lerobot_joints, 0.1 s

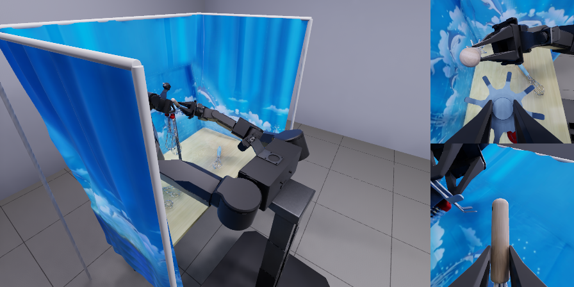R joints -61 28 36 -68 -9 20 -26, 754 -136 385, 52 73 45, 32 -65 69, 21. L joints 98 -10 -73 42 102 -47 -66, 702 -44 406, 11 -77 -62, -99 -14 0, 25. Torso joints 120. Base. Camera -109 569 871, 53 -63 -56, -76 -65 0
{"right_j1.pos": -61.4, "right_j2.pos": 28.4, "right_j3.pos": 36.2, "right_j4.pos": -68.5, "right_j5.pos": -9.4, "right_j6.pos": 19.6, "right_j7.pos": -25.7, "right_grip.pos": 21, "left_j1.pos": 98.1, "left_j2.pos": -10.5, "left_j3.pos": -73.0, "left_j4.pos": 41.7, "left_j5.pos": 102.4, "left_j6.pos": -47.4, "left_j7.pos": -66.1, "left_grip.pos": 25, "t1.pos": 120.0, "forward.pos": 0.0, "left.pos": 0.0, "turn_left.pos": 0.0}

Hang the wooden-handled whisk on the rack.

{"right_j1.pos": -61.0, "right_j2.pos": 28.4, "right_j3.pos": 36.2, "right_j4.pos": -69.0, "right_j5.pos": -9.4, "right_j6.pos": 19.3, "right_j7.pos": -25.4, "right_grip.pos": 0, "left_j1.pos": 98.1, "left_j2.pos": -10.5, "left_j3.pos": -73.0, "left_j4.pos": 41.7, "left_j5.pos": 102.4, "left_j6.pos": -47.4, "left_j7.pos": -66.1, "left_grip.pos": 20, "t1.pos": 120.0, "forward.pos": 0.0, "left.pos": 0.0, "turn_left.pos": 0.0}
